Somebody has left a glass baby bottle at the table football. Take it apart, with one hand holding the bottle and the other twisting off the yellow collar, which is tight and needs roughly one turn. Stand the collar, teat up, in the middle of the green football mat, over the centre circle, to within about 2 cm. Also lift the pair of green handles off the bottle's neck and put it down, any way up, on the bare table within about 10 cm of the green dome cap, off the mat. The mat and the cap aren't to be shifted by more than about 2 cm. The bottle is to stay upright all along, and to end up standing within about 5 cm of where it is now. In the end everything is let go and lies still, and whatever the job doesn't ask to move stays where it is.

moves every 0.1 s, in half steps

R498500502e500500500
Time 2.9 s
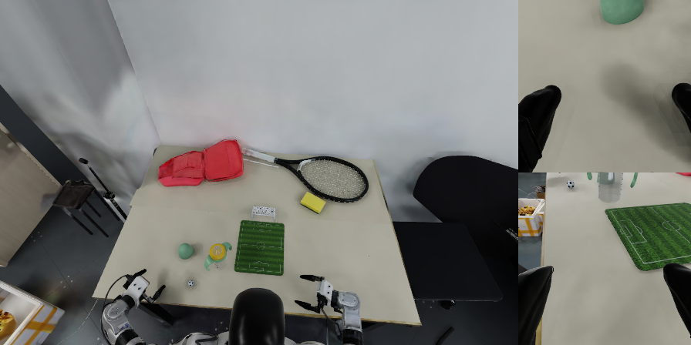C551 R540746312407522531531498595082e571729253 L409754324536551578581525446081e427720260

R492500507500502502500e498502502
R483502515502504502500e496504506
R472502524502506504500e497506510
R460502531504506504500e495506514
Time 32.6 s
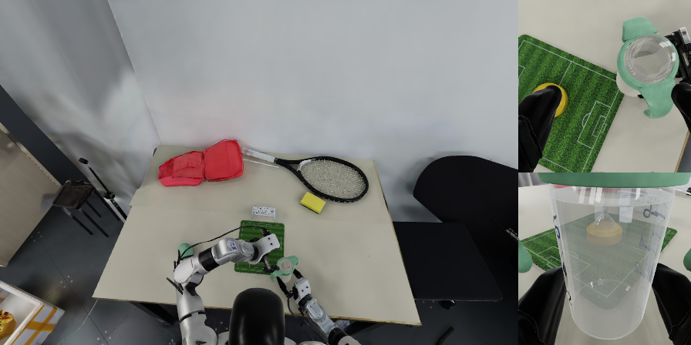C551 R529752330444506583583501556059e575724259 L519725334561576523535501406080e454696309

L513496465498508498500
L510498471498506498500
L510498475498506498500
L508498477498506498500
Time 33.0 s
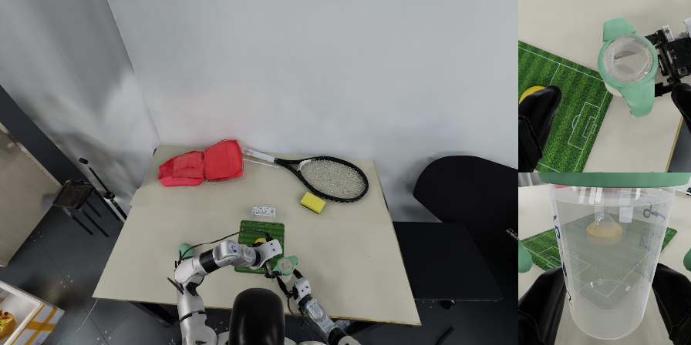C551 R529752330444506583583501556059e575724259 L520725330562576521531501405080e454696309

L508498477498504498500e496494498
L508496479498504498500e496492498
L507498481
L505500490
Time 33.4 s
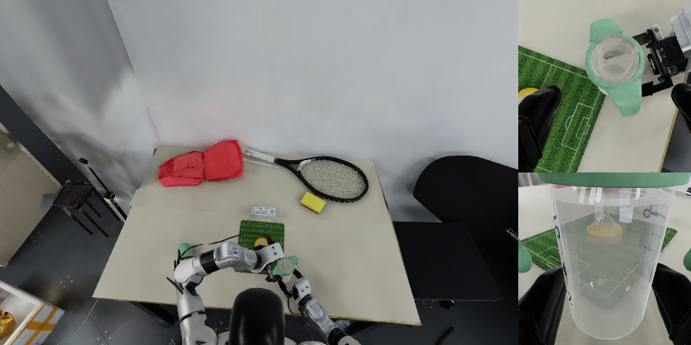C551 R529752330444506583583501556059e575724259 L521725327562576520529501404080e454695309

L504498494
L502498498
L502498498
L502498498
hold
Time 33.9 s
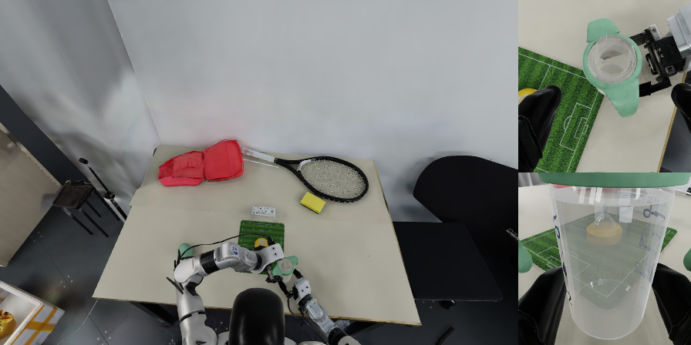C551 R529752330444506583583501556059e575724259 L521725326562576519529501404080e455696309

L516520503
L531544508
L539562515
L538566521
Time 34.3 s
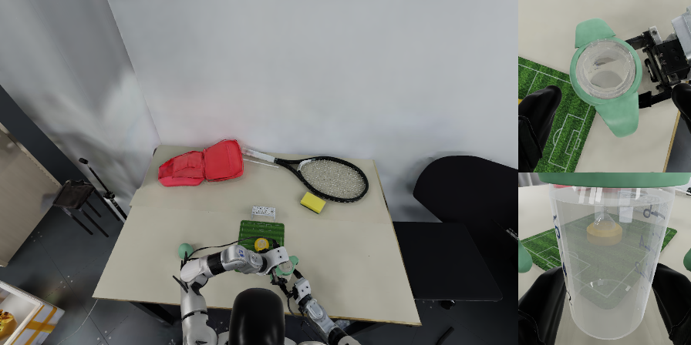C551 R529752330444506583583501556059e575724259 L527732326563576517528499404080e458700310

L531548518
L521532516
L511516511
L506512506
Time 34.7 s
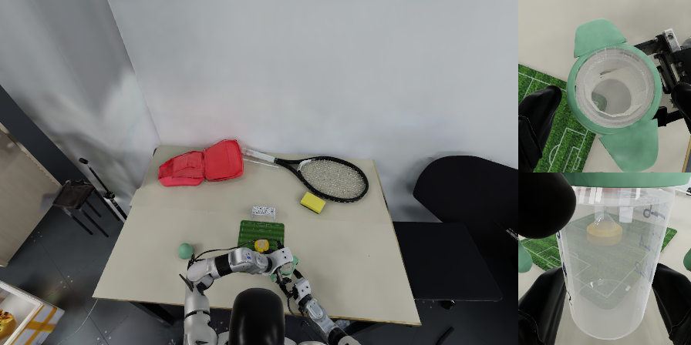C551 R529752330444506583583501556059e575724259 L530737328563576519529500404080e461703310

L502506502500500500460
L502504500500502500460
L500502500500502500460
L500502502500500500460
